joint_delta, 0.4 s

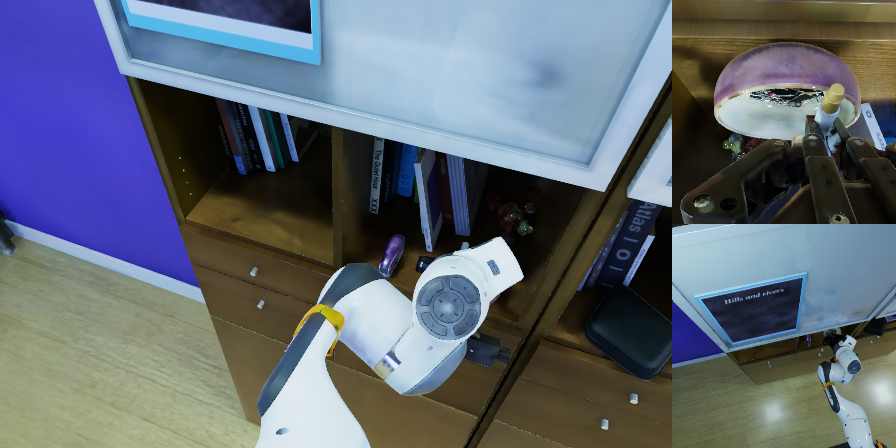R joints 36 22 -43 -99 34 160 -23, 798 -44 60, 71 -3 -70, 4 100 0, 12. Camera 238 -19 756, 63 23 -74, 33 -94 0

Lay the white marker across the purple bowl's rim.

R499501500502500497500491
